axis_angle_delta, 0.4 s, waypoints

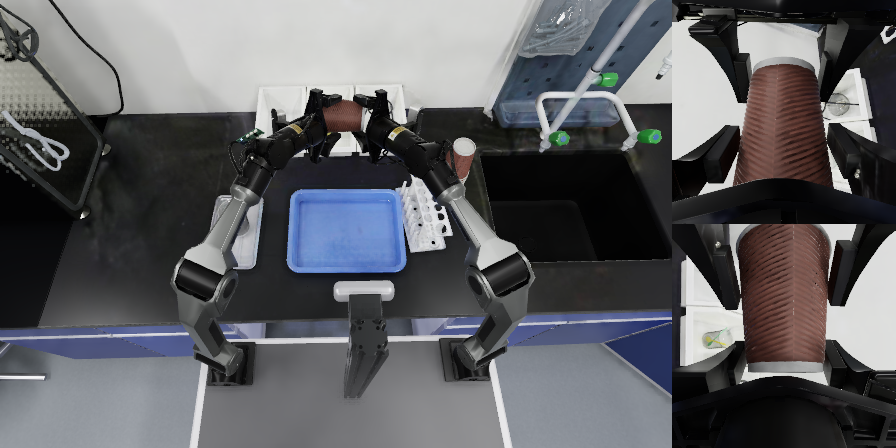R 481 -30 382, 78 54 -31, 40 -6 92, 66. L 468 25 391, 73 -59 -35, -41 4 -91, 76. Camera -144 33 1047, 46 -1 -89, -2 -100 0

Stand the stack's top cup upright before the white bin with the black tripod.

right position: -0.1 0.1 -0.2; rotation: 0.06 0.98 -0.17 0.6; gripper: 8.6
left position: 0.1 0.2 0.0; rotation: 0.21 -0.74 0.64 0.9; gripper: 7.5
